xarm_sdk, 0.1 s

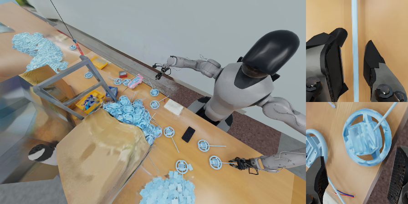R 204 -656 154, 71 -11 -70, -65 -48 -59, 55. L 280 384 36, 51 -49 -71, -70 -72 0, 13. Camera 810 -7 1143, -33 -39 -86, -76 65 0
right.set_servo_cartesian([204.1, -655.7, 154.0, -139.7, -24.2, -72.7])
right.set_gripper_position(386)
left.set_servo_cartesian([280.0, 384.2, 35.7, 179.9, -44.9, -44.0])
left.set_gripper_position(89)

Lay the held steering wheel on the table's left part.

right.set_servo_cartesian([194.9, -682.9, 151.0, -138.9, -21.8, -80.5])
right.set_gripper_position(353)
left.set_servo_cartesian([280.1, 384.2, 35.7, 179.9, -44.9, -44.1])
left.set_gripper_position(324)
